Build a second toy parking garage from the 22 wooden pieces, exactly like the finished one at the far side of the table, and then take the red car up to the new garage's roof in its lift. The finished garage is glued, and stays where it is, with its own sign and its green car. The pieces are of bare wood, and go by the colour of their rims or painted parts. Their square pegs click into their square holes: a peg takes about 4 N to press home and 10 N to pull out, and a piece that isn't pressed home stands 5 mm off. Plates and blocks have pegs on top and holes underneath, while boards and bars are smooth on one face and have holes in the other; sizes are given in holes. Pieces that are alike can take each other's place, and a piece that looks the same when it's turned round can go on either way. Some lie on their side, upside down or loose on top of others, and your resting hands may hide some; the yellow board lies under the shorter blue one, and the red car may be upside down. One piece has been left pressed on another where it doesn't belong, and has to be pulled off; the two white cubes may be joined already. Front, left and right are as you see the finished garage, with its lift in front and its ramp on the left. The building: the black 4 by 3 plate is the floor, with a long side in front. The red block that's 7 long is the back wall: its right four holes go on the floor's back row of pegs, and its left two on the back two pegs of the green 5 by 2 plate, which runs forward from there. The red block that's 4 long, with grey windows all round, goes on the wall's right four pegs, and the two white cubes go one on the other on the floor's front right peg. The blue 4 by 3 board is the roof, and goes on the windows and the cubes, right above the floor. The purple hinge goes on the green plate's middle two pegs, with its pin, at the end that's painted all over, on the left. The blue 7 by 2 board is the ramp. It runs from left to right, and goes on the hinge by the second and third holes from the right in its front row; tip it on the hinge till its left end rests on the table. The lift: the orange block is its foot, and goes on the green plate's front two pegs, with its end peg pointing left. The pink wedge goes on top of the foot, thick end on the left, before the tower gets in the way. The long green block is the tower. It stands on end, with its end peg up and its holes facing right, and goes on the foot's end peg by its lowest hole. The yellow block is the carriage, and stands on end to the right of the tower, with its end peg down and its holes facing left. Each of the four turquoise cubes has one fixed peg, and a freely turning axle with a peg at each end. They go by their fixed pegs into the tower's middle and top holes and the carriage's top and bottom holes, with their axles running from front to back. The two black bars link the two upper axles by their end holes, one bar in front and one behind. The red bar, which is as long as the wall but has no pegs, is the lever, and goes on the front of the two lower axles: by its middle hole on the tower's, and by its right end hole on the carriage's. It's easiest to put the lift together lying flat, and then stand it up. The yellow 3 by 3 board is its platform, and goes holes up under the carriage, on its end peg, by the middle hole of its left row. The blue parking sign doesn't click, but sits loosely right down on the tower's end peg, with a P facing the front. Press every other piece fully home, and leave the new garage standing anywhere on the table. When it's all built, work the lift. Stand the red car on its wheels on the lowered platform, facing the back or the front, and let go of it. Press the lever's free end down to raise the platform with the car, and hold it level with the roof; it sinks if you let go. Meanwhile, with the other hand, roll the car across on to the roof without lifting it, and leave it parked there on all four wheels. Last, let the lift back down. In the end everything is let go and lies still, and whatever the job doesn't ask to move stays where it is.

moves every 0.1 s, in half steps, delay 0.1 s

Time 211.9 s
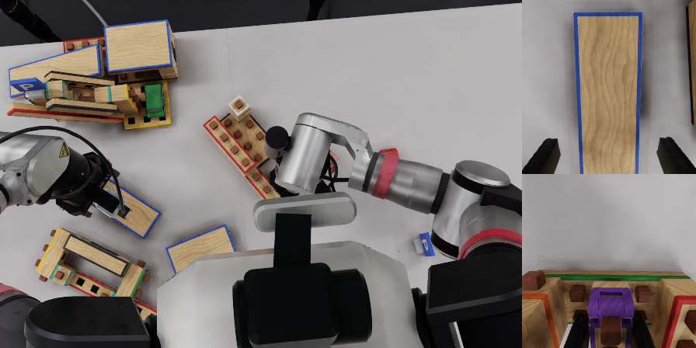C581 R516797296500600500425500434031e574716272 L420798287522597486446500416083e398691250

R502506498
R502506498
R502508498
R502506498
R502506498
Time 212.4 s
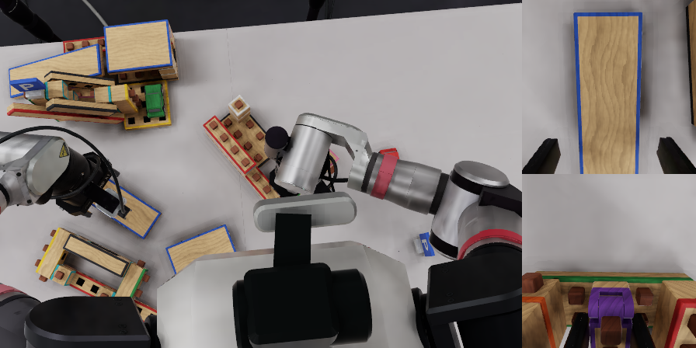C581 R516798296500600500425500434031e574717272 L420798287522597486446500416083e398691250

R502506498
R502506498
R502506496
R500504498
R500506498
R500500500
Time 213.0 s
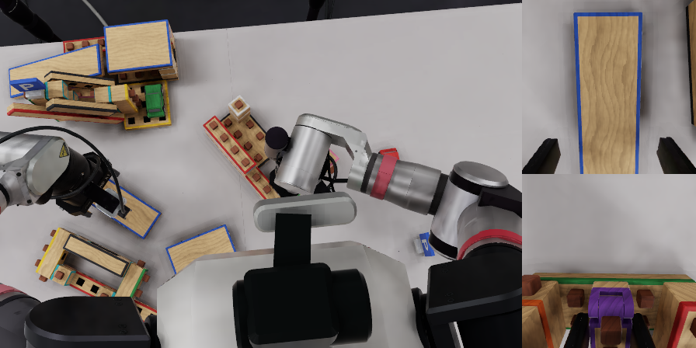C581 R517798296500600500425500434031e574717271 L420798287522597486446500416083e398692250

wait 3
R500500500500500500514 L502506498
R500500500500500500514 L504512496
R500490500500500500512 L507522493
R500480500 L509532491
R500460502 L507528493
